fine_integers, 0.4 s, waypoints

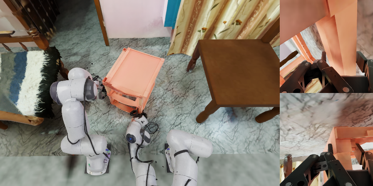R 318 -23 81, 80 -19 -57, 29 95 9, 42. L 515 166 72, 9 -83 -54, 49 51 -71, 57. Camera -168 -24 1232, 49 0 -87, -1 -100 -1
31767,-2291,8088,3672,21469,-670,4234,51491,16575,7222,5733,24456,-12891,5709

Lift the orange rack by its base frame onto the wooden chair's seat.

33935,-3566,21904,4335,21366,-1181,282,55014,13533,20310,6732,24651,-13230,1727
